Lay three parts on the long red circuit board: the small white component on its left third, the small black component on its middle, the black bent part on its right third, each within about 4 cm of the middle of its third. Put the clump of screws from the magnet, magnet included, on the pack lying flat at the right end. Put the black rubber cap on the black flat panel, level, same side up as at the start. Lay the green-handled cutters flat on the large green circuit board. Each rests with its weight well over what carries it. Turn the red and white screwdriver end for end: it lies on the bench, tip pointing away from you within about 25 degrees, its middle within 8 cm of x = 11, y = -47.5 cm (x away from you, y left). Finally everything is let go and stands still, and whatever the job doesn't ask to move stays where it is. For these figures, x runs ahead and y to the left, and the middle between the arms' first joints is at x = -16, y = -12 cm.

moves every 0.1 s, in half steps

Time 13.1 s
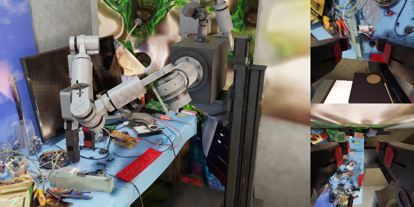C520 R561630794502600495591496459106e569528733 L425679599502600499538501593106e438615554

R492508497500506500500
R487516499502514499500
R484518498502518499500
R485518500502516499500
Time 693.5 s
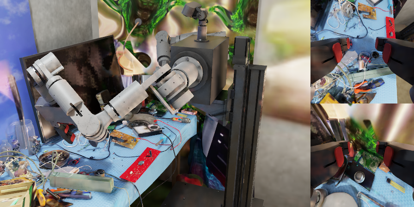C520 R502677815498546589600499503106e513591775 L422679624524582553592498461106e446625541

hold
hold
hold
hold
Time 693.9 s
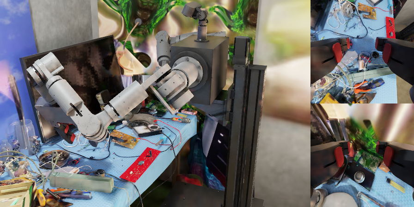C520 R502677815498546589600499503106e513591775 L422679624524582553592498461106e446625541

hold
hold
hold
hold
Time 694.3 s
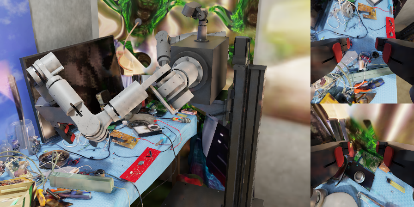C520 R502677815498546589600499503106e513591775 L422679624524582553592498461106e446625541

done
